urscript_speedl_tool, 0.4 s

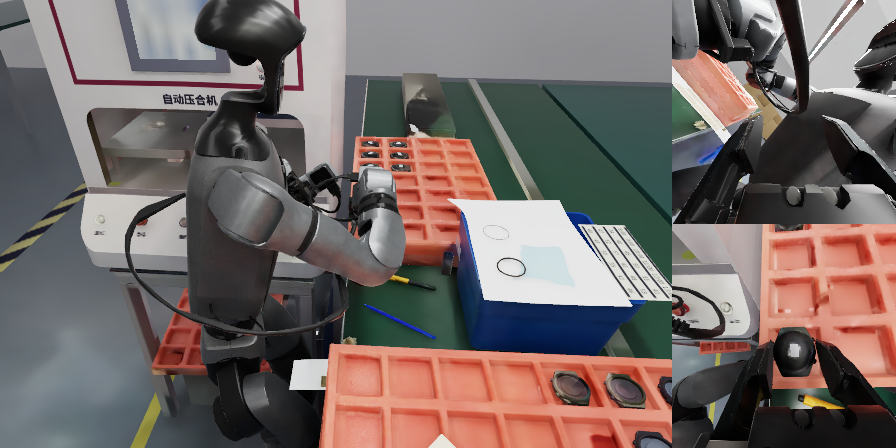R 67 523 799, 4 73 68, 100 1 -7, 44. L -56 425 719, 24 -39 -89, -56 -80 20, 62. Camera 606, 0 55 83, 100 0 0

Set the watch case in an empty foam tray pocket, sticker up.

speedl(in_tool([-0.006, -0.001, 0.009, 0.00, 0.00, 0.00]), a=5) # right
rq_move(167) # right
speedl(in_tool([0.000, 0.000, 0.000, 0.00, 0.00, 0.00]), a=5) # left
rq_move(56) # left
